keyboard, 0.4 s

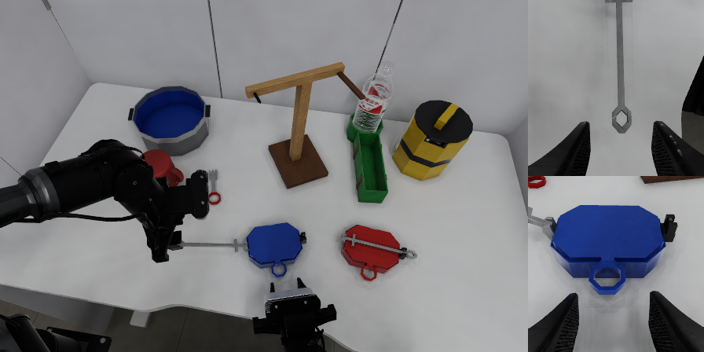R 44 663 162, -13 51 85, 99 -1 16, 45. L -159 572 237, 10 100 1, 14 0 -99, 41. Camera 716, 0 85 53, 100 0 0

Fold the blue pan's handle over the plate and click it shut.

L> x1
